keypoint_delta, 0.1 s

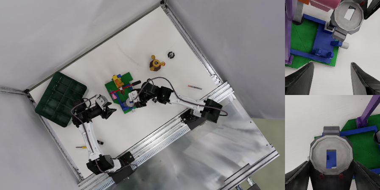R -53 1253 60, -82 49 -28, -30 5 95, 58. L -176 1218 27, 78 46 43, 60 -36 -72, 47. Camera 1425, 0 100 8, 100 0 0

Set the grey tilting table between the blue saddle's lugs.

R481518509500494514514488431 L500500500503498497497501503
